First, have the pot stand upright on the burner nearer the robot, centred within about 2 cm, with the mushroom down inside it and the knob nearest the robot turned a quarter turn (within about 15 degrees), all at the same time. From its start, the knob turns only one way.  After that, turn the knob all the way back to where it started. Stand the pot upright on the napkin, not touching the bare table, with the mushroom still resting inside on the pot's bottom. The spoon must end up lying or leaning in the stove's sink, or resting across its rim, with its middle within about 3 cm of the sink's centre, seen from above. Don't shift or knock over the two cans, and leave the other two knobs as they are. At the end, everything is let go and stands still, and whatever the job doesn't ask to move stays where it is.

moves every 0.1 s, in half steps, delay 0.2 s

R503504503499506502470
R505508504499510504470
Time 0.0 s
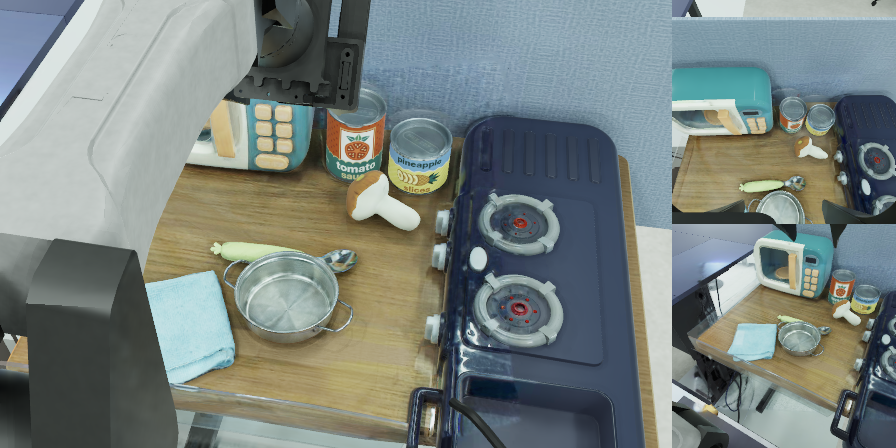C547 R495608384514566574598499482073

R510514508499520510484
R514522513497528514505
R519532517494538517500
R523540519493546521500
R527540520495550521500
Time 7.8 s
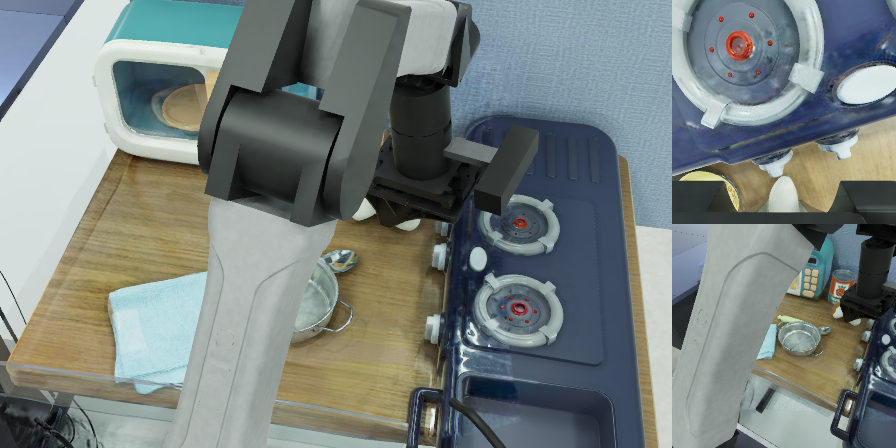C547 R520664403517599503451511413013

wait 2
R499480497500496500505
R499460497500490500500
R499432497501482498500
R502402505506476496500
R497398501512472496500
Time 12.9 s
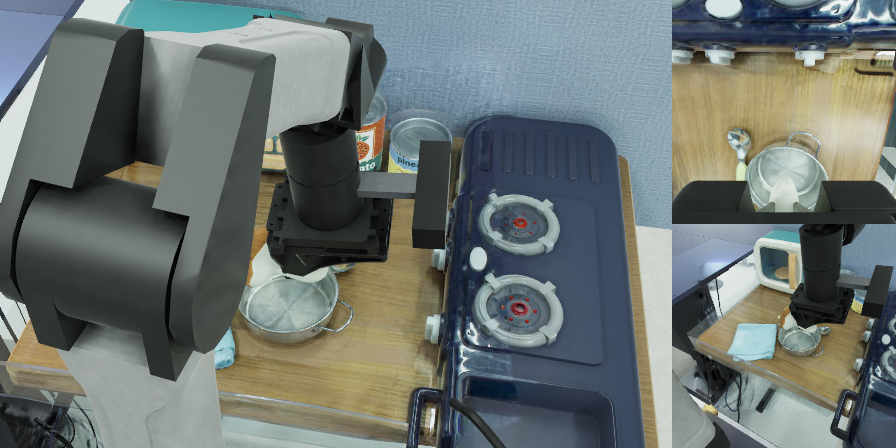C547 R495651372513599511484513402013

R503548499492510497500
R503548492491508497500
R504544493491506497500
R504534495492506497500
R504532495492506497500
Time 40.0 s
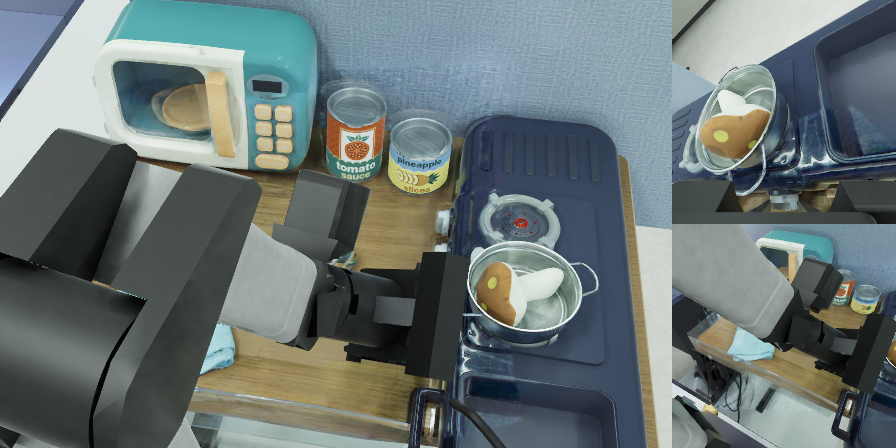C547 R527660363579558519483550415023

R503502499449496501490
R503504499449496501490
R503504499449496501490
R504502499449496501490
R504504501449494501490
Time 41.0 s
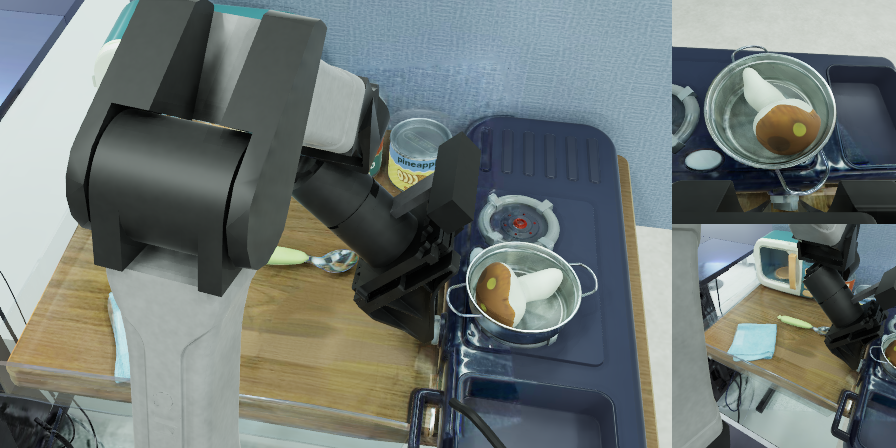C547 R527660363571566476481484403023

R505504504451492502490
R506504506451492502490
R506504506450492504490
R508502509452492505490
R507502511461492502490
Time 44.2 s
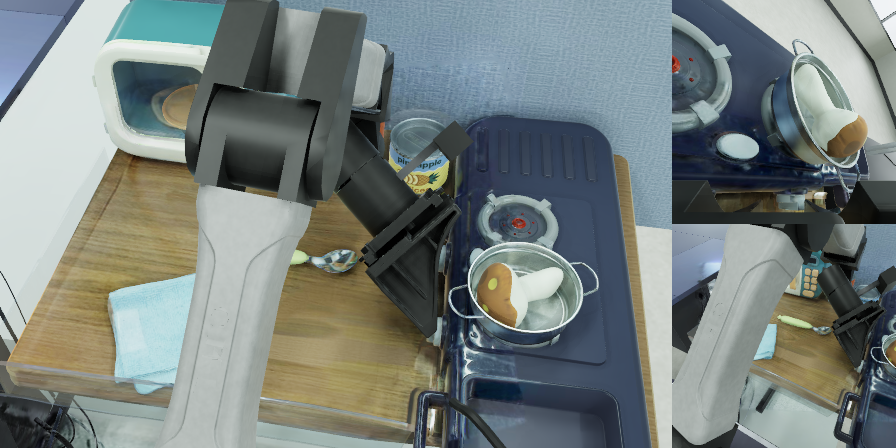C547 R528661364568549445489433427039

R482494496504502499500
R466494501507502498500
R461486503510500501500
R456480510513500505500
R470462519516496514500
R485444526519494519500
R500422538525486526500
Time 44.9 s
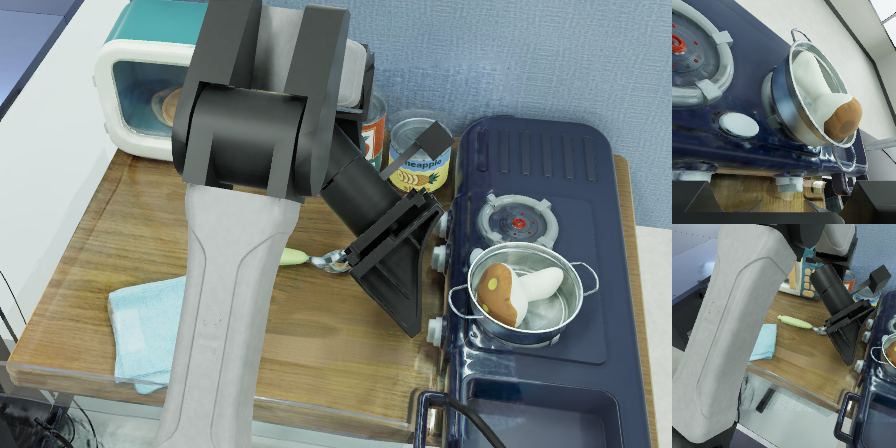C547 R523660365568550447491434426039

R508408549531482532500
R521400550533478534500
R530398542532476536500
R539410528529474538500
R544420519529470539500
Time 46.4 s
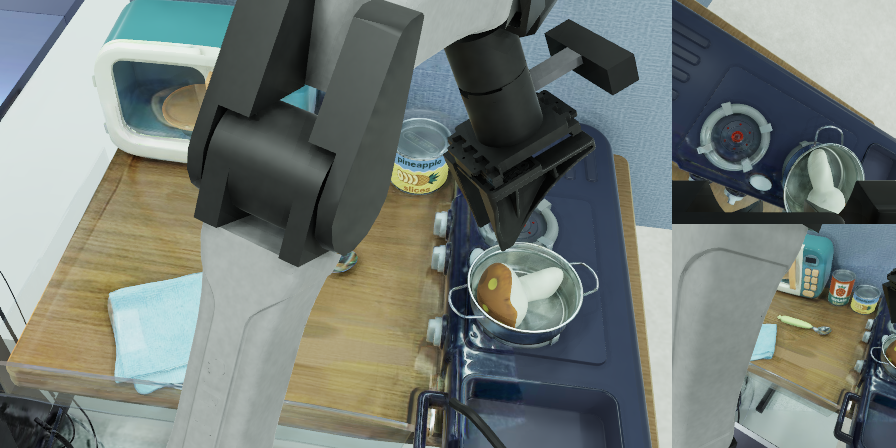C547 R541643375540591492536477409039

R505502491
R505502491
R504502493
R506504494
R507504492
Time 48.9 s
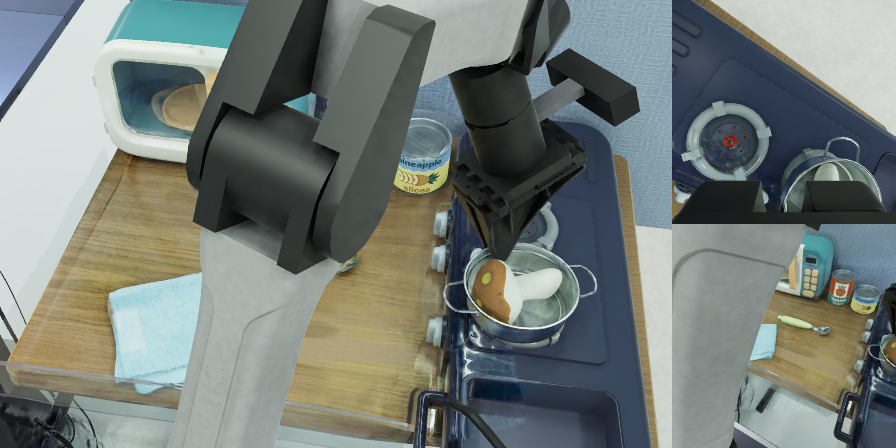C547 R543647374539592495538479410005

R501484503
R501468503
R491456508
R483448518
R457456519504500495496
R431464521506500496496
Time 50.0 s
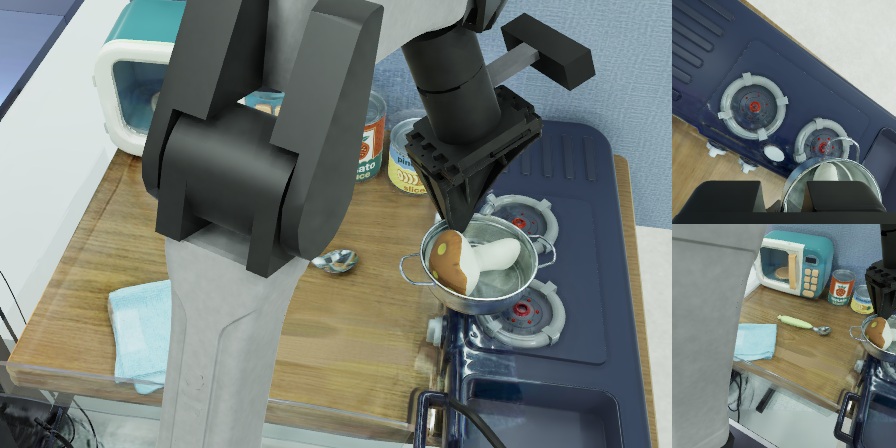C547 R530640375539592496539480410005

R411498501499506496496
R413498502502508494496
R413500502502508494496
R413502500500508494496
R415502500500508494496
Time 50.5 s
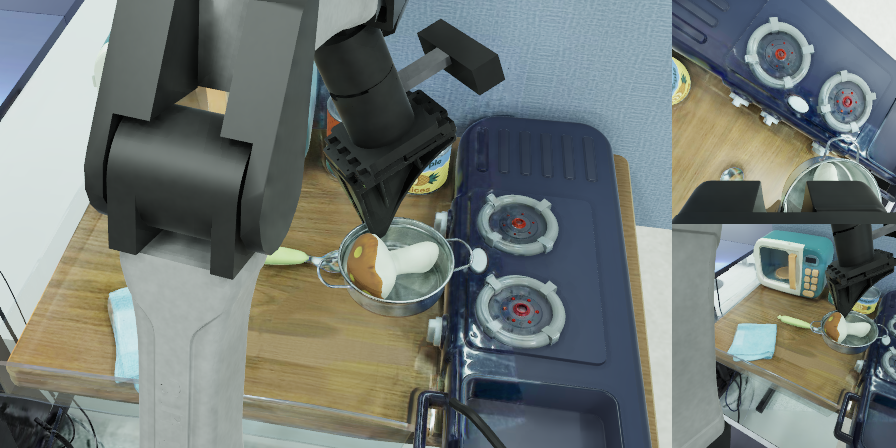C547 R511642376538592496541480411005

R415502500502508494496
R415500500502508494496
R415500500502508494496
R415500502502508494496
R413504502502508494496
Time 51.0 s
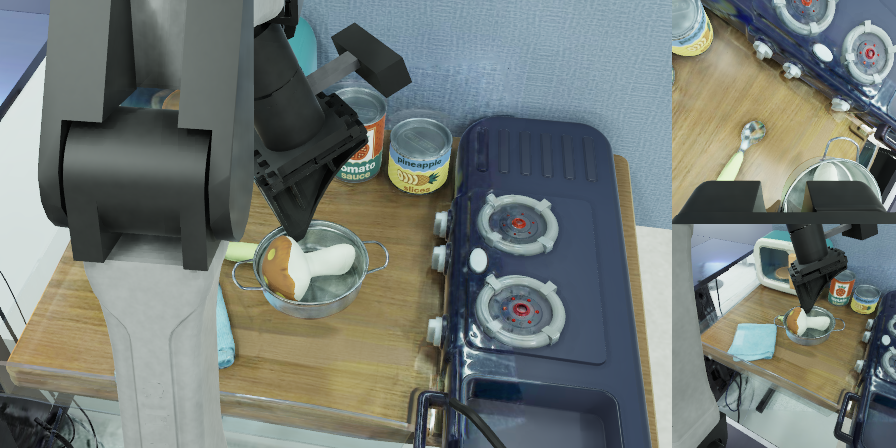C547 R492643377539592496541479411005

R414506504502508494496
R413512508503508497496
R414518511501510496496
R421524513501510498496
R426538513499508497496
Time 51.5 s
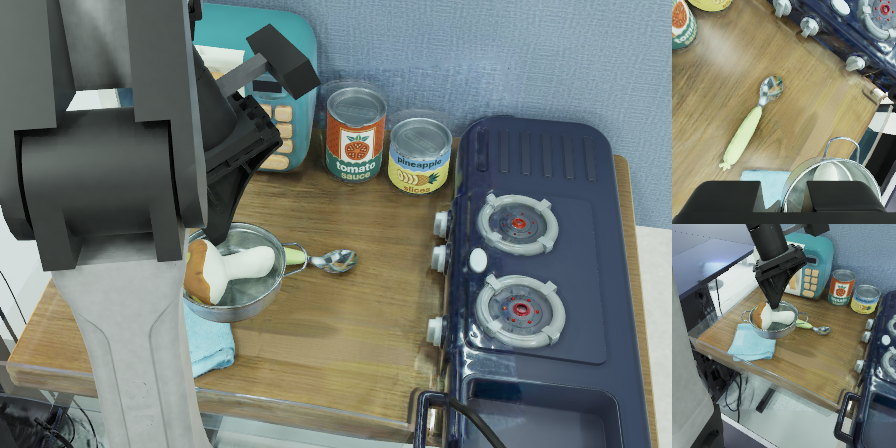C547 R475643376540591497540479411005

R435546511499508497496
R446544511498506499496
R461546510498506499496
R474546508
R482548504
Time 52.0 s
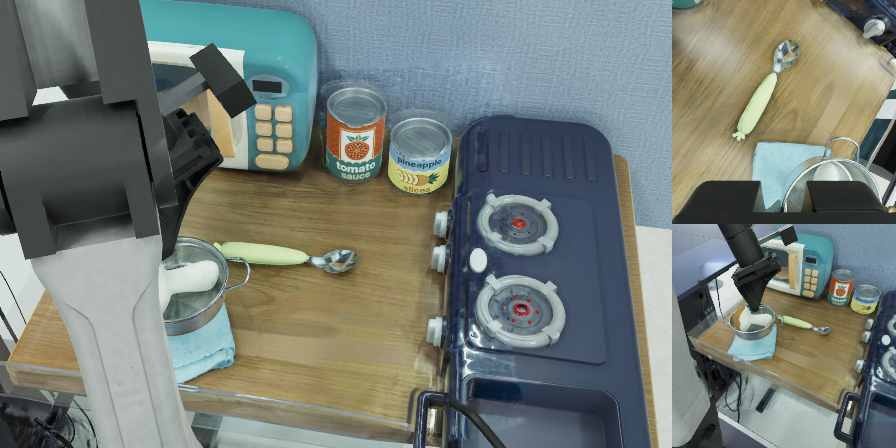C547 R464649377541591496539479410005

R485548495494502498496
R486544493492502497496
R486540491492502497496
R487538494492502497496
R488540492492500497496
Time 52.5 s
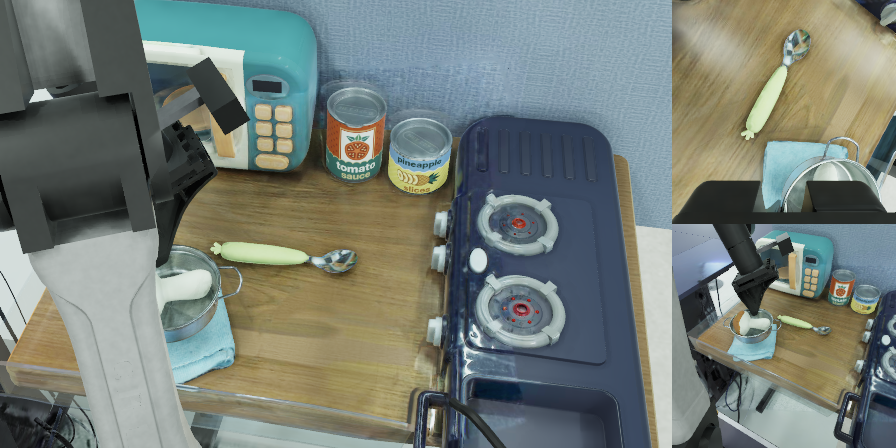C547 R463653378541591498537481409005

R490542492492500497496
R491538490492500497496
R491532490492500497496
R490526492492500497496
R489524494492500497496
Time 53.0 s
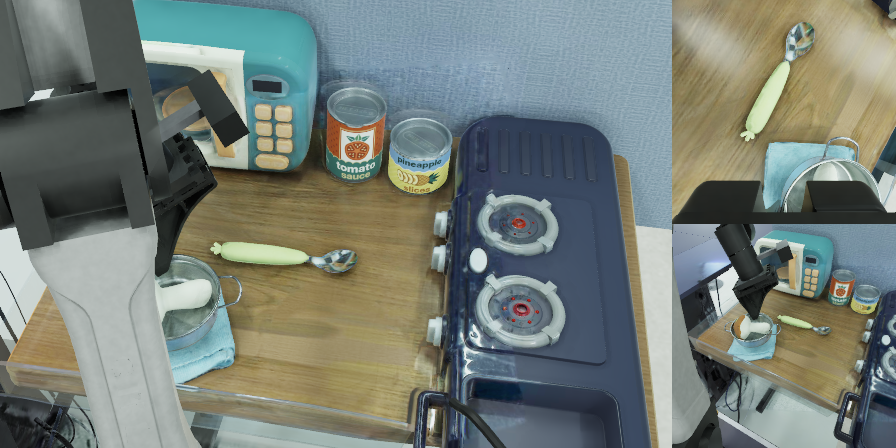C547 R463656378541591497537481409005

R489524494494500498496
R489522494494500498496
R491518495
R495510496
R498504499
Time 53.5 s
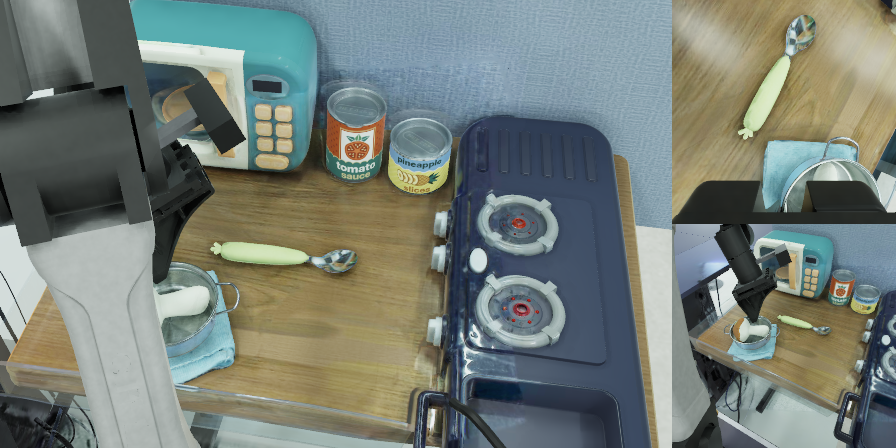C547 R462659377541591496537479410005

hold
hold
R500500500500500500532
R500500500500500500532
R500500500500500500526
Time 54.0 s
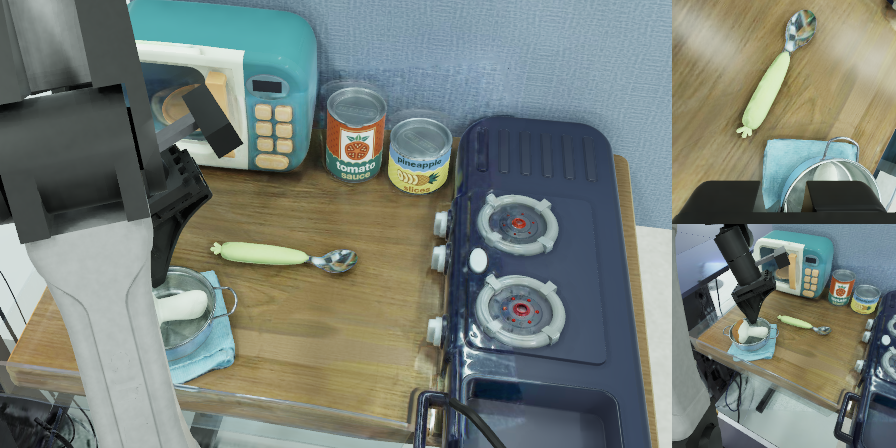C547 R462659377541591495537478410010

hold
hold
hold
hold
hold
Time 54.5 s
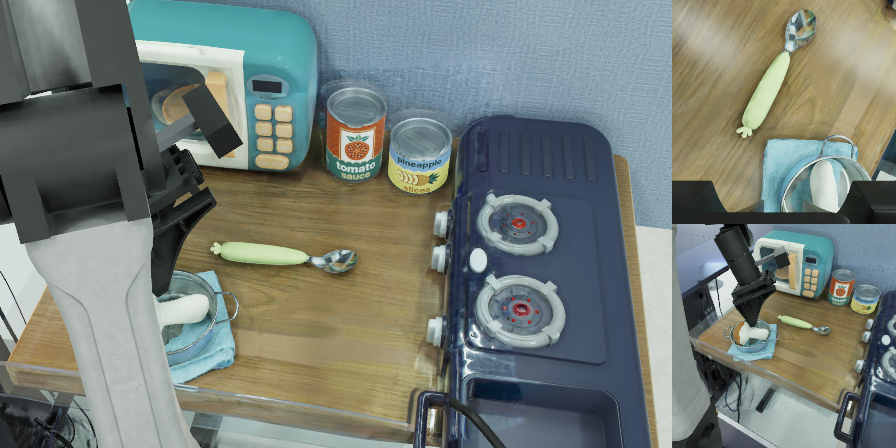C547 R462659377541591495537478410036

R497484501
R493466502
R491446508
R488430517
R499438523507504504500
R507448523511508506500
R527464526512518508500
R545470528514526513500
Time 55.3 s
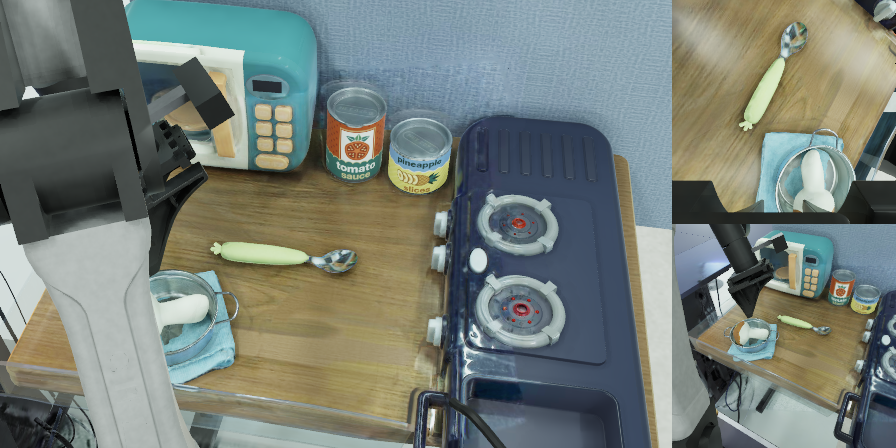C547 R460651378542591494537477410036

R567474538518536515500
R577476541521540518500
R555474530521528513500
R554476523518528515500
R552478520516526514500
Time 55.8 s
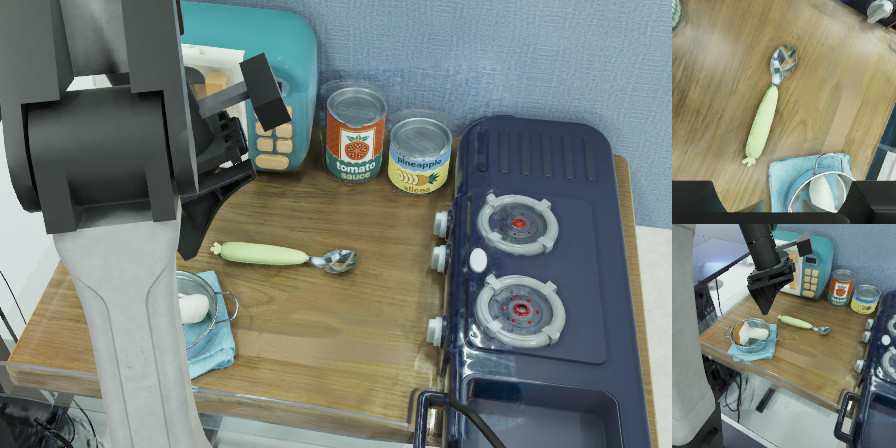C547 R473652383533594491518484403036

R550480521517526512500
R551480518516524510500
R539478516514520509500
R533476514514518509500
R531476515512516508500
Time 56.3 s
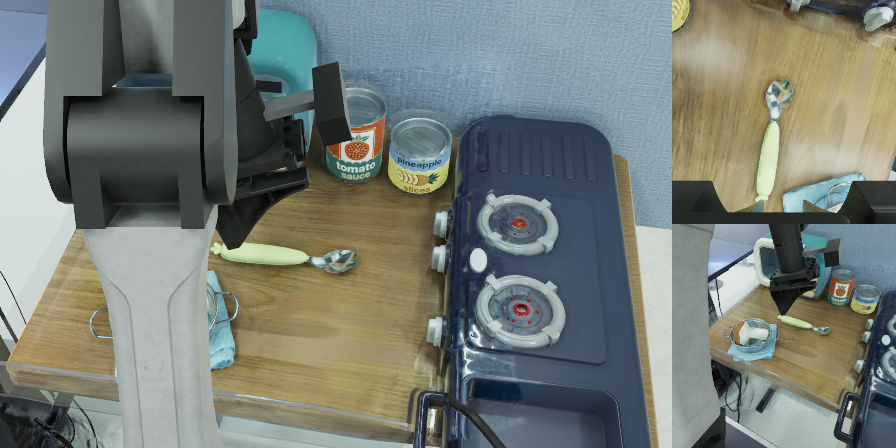C547 R482653387526596492504491401036

R524476510511512506500
R520476511511510504500
R519478513511510504500
R523478514511510504500
R527478514511512504500
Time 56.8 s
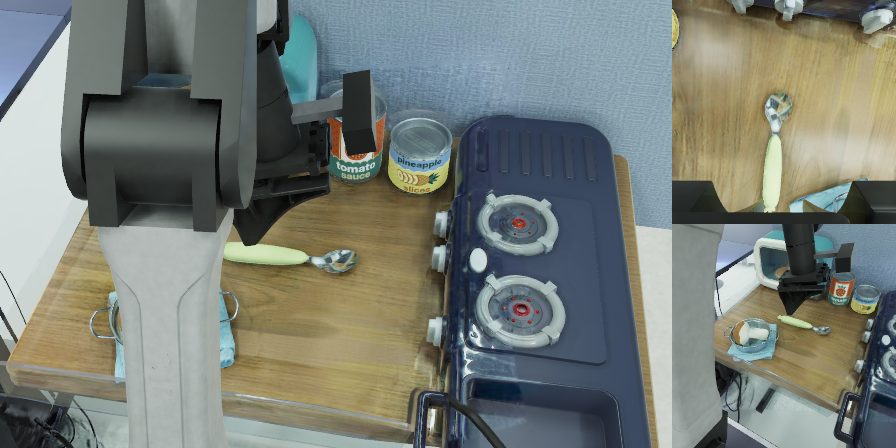C547 R485653388522597493498493400036

R527478514512512502500
R521478512510508501500
R514478509508506501500
R510478508508504501500
R510478508508504501500
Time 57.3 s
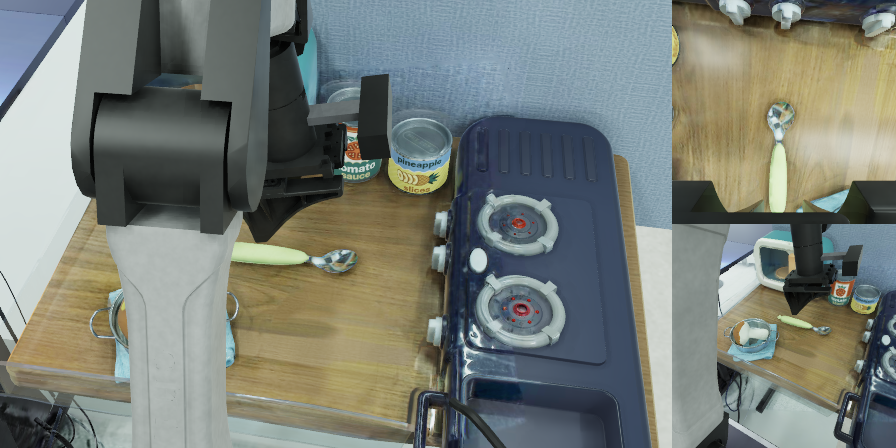C547 R487653389520598494494495400036

R512478508508504501500
R512478508508504501500
R510480508507504498500
R506480506507502498500
R504482508507500498500
R502488505
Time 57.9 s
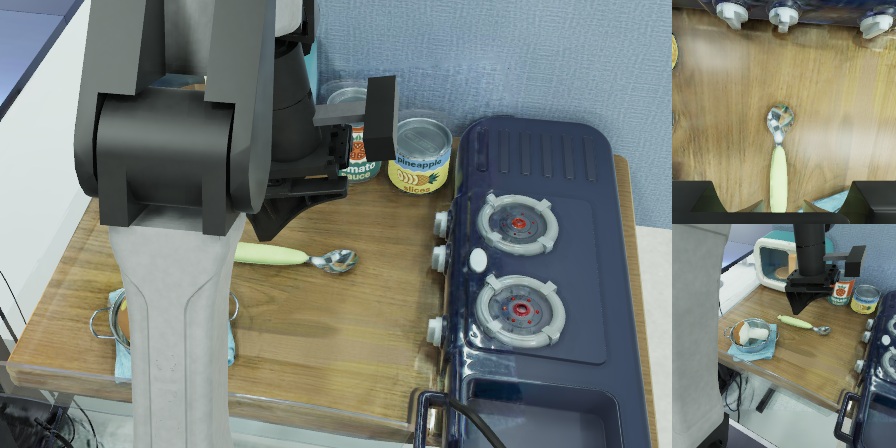C547 R488652389520598495492496400036

R502494505
hold
hold
hold
hold
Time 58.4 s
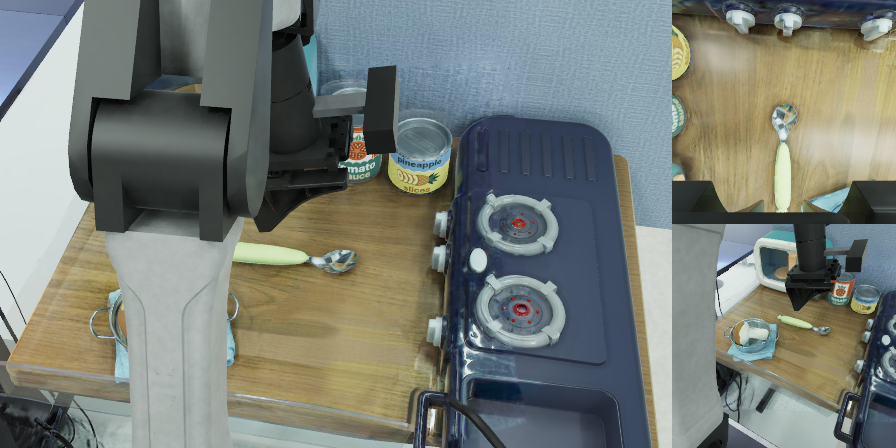C547 R489650390520598497492499400036

hold
R504520499
R509538499
R511554493
R506564477489500502500
R501566473487500502500
R498564474487498502500
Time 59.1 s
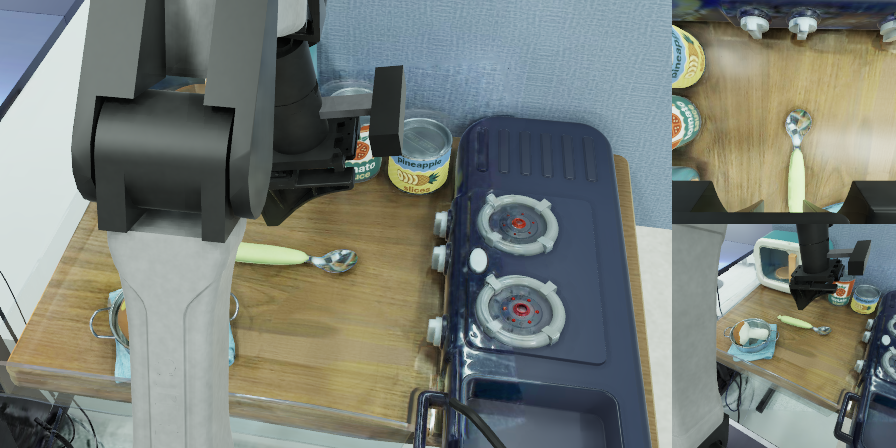C547 R491653393521598503490505401036

R496560473484498503500
R496558473484498503500
R498558474484498503500
R497558472484498503500
R497558472484498503500
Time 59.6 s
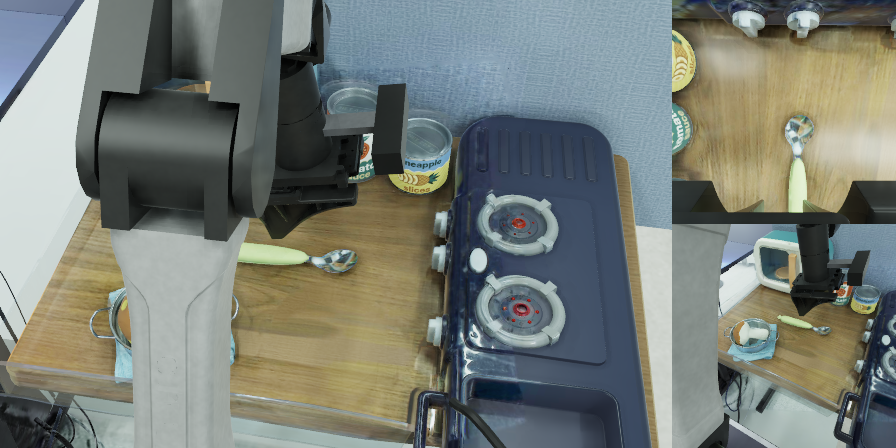C547 R491657393521598503490506401036

R495558471485496501500
R495554473485496501500
R495548471484496503500
R495544473484496503500
R495542473484496503500
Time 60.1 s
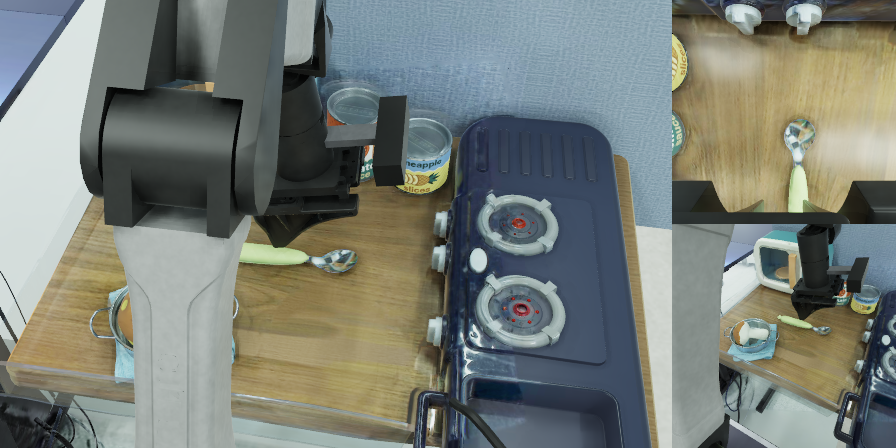C547 R492660393521598503490505401036

R495542473485496501500
R495540473485496501500
R495532477489498502500
R496518486493498502500
R498506495
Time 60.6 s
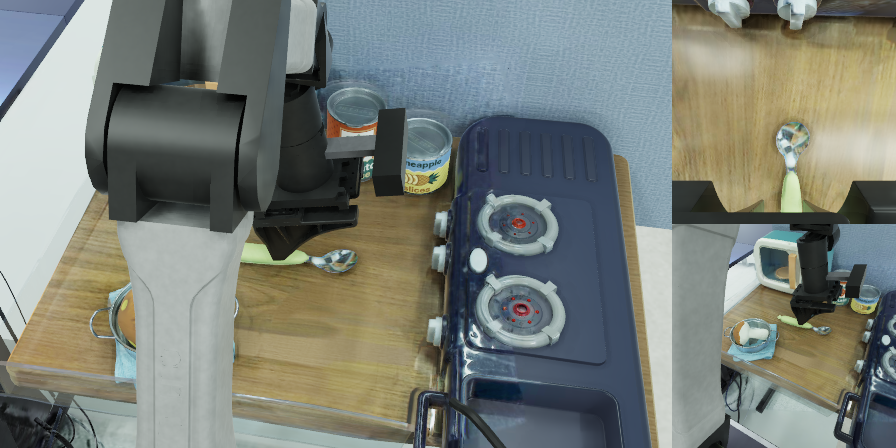C547 R491664390520598498491500400036

hold
hold
R500506500
R500512500
R500510500
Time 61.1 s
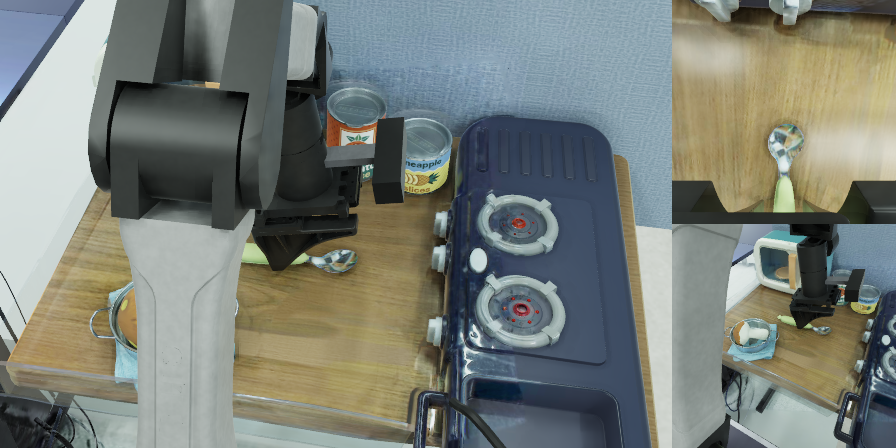C547 R491665390520598497491499400036

R499506497
hold
hold
hold
R500500500500500500464
R500502500500500500464
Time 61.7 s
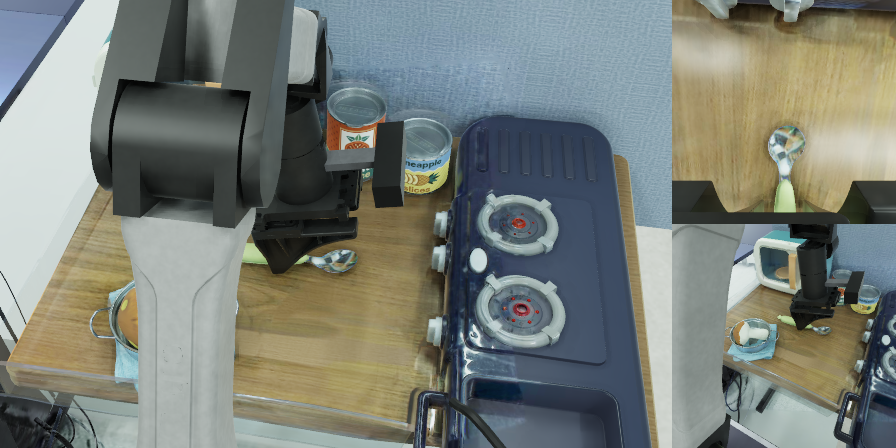C547 R491666390520598497491499400036

R499502497500500500479
R499500497500500500485
R499500497500500500485
R499500497500500500485
R499482497500502500490
R498464499501504503490
R499432497502506505490
R501398503506510508490
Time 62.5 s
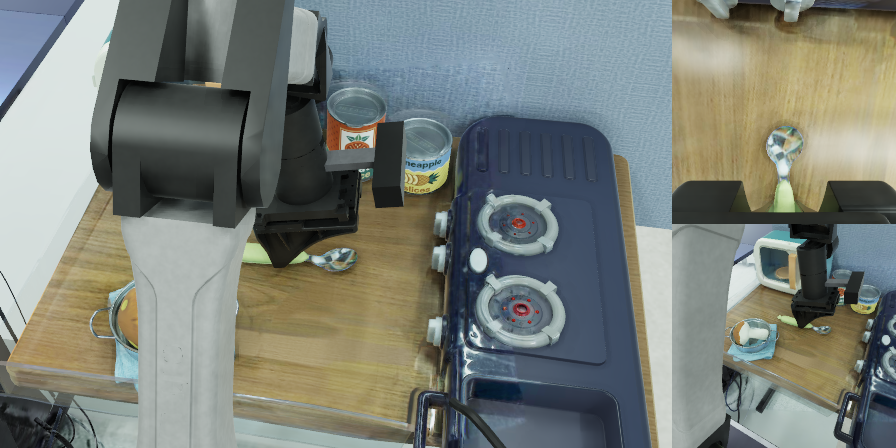C547 R491666389520598496491498400017

R518378510516514510490
R532368511525516508490
R546390488525516508490
R552414471520512509490
R547438463514508509490
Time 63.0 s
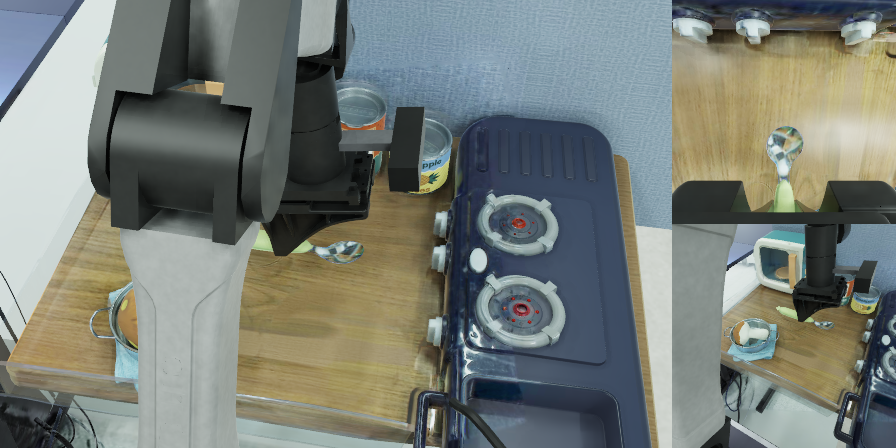C547 R494652384513599493484495401017

R545458450508504509490
R545466443508502509490
R549466437508502509490
R536466455509500505490
R536466457511500506490
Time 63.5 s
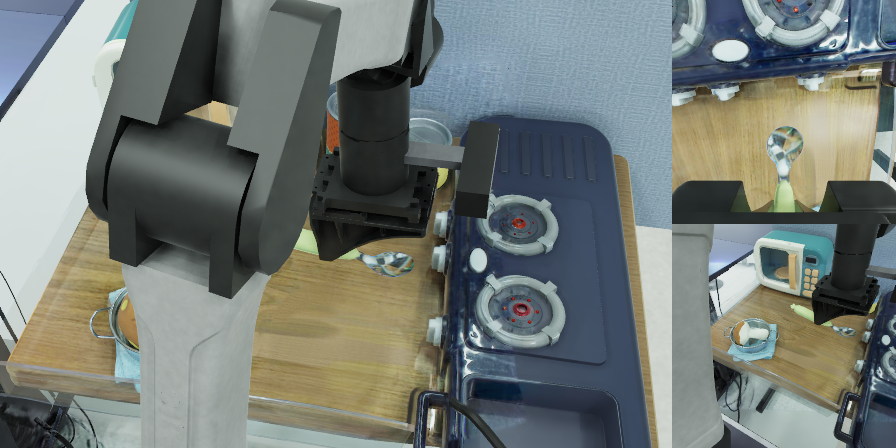C547 R506648373506600495476496403017

R540468452511500506490
R550468441510502508490
R538468456509500503490
R536468455509498503490
R538470450509500505490
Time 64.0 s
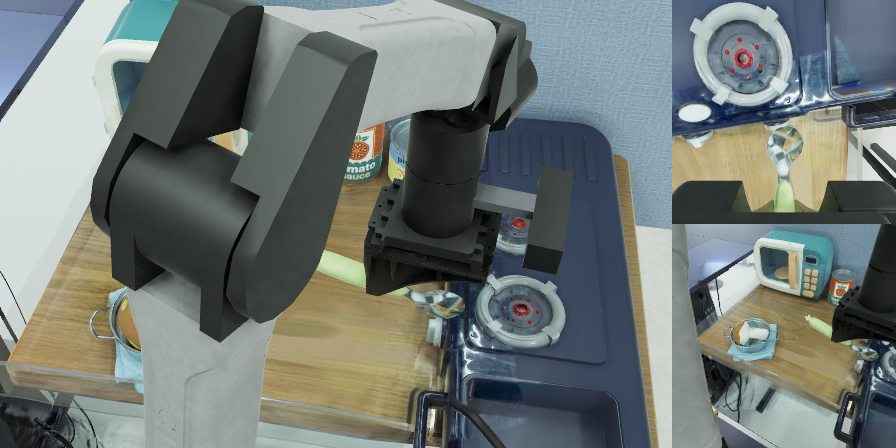C547 R517646362501600497471497404017

R548468440509502505490
R539470454508500503490
R536470455508498503490
R542470453509500503490
R555468445509502503490
